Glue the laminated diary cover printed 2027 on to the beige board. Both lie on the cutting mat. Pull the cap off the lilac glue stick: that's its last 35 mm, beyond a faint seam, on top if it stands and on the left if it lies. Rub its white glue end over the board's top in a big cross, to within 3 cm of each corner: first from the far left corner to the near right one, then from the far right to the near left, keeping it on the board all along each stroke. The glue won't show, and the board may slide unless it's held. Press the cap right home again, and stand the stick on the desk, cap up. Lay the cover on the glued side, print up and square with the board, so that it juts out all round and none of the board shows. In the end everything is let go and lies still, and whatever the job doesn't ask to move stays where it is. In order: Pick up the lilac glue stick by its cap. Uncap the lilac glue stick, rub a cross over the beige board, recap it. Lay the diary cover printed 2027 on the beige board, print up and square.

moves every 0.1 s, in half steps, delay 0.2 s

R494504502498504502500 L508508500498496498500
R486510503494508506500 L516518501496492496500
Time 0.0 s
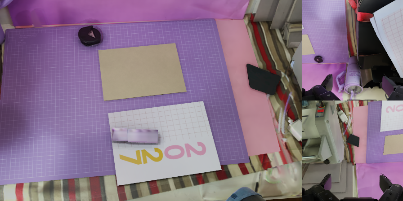C562 R589612346498587549400500496088 L404612333498587549400501494087

R465524510487520511467 L538542500489482489466
R451532516481530517467 L552560499485476485466
R431544522475542523468 L576584500479464479467
R423550524471546525483 L586596500477460477483
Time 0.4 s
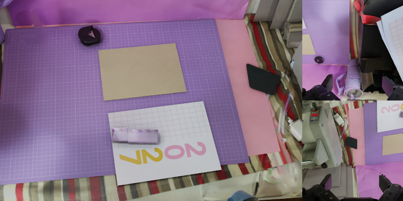C562 R584616347498590543400494507071 L410618333498590544401506484071

R415556526468550528500 L594604501473456473500
R415556526468550528500 L594606499473456473500
R415556526468552528500 L594604501473454473500
R415556524469550526500 L596604501473456475500
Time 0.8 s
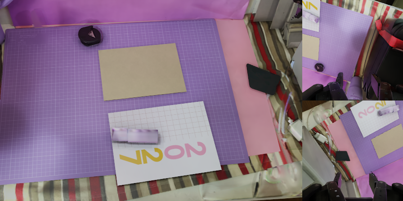C562 R570625352492596527409482538054 L426636333504595530411517458053

R415554524468552528500 L596604501473456473500
R413554526468552528500 L596606499473456473500
R412554528468552528500 L594604499473454473500
R412554528468550528500 L594604501473456475500
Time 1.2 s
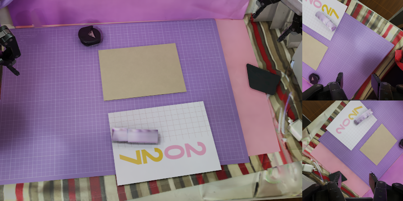C562 R555635356481598512431478569054 L443654333514598516430521432053

R413554526470550529500 L594602501473456475500
R413554526468550528500 L596604501473456475500
R415554526470550529500 L596604499473454473500
R419554526470548529500 L596604499473456473500
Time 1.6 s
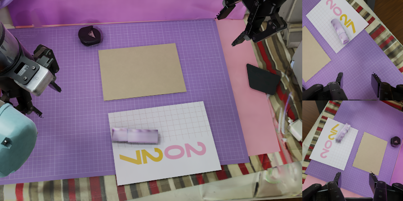C562 R539645361466594501460484590054 L460673334527596506455518412053

R431544520475542523500 L592600499475458475500
R441536517477534519500 L588596501475460477500
R459524512485522511500 L574580500479464481500
R472518509491514510500 L562568499483470483500
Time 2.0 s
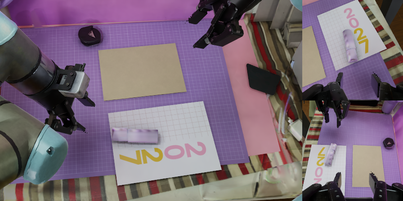C562 R526653365452588497487496599054 L477691334541591501483508402053

R488508503496506504500 L540544498489482487500
R494504502 L526532499492488492500
L510512501496494496500
L504508500
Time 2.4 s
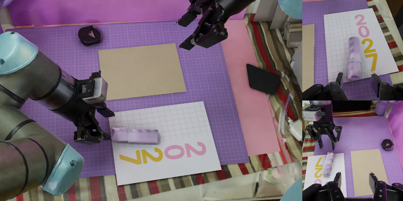C562 R523655366449586497494500600054 L486700334549587499497501400053

hold
hold
hold
hold
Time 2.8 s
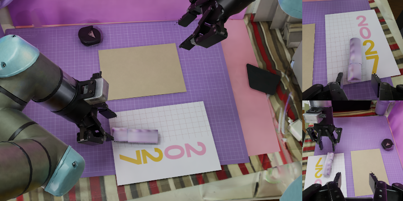C562 R523655366449586496494500600054 L486701334550587500499500400053

L500502498
L502504500
L508526502500502504500
L514546507500502508500
L520556507500500506500
L524550505
L518534501
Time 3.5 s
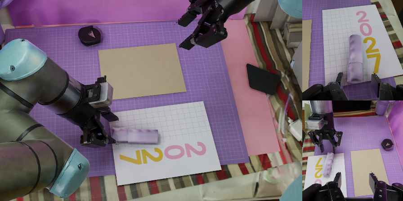C562 R523655366449586496494500600054 L487706334547588499498500400053

L512522499
L504508500500500500460
L502504500500500500460
L500500502500500500460
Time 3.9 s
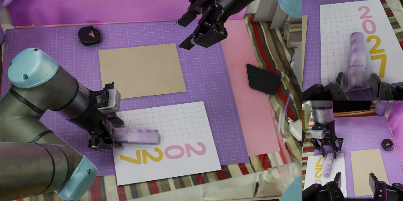C562 R523655366449586496494500600054 L491712335547588499499500400053

L500500502500500500463
L500500502500500500469
L500500502500500500469
L500498500500500500469
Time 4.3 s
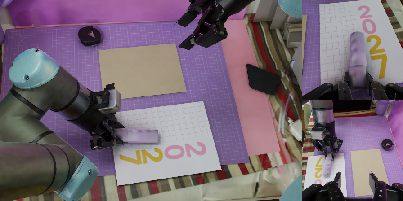C562 R523655366449586496494500600054 L491712335547588499499499400031

hold
hold
hold
hold
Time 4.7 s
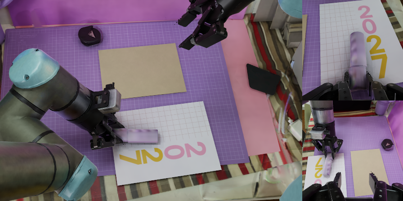C562 R523655366449586496494500600054 L490712335547588499499499400031

hold
hold
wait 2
L500488500
L500476500
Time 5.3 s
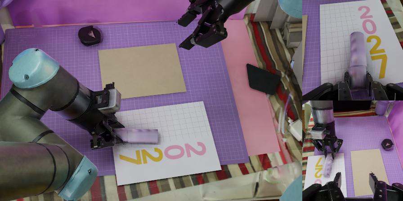C562 R523655366449586496494500600054 L491712335547588499499499400031

R496506498 L502462504
R492514498 L502456508500500496490
R482532497 L502454536501498480490
R476546497 L501458560502496466490
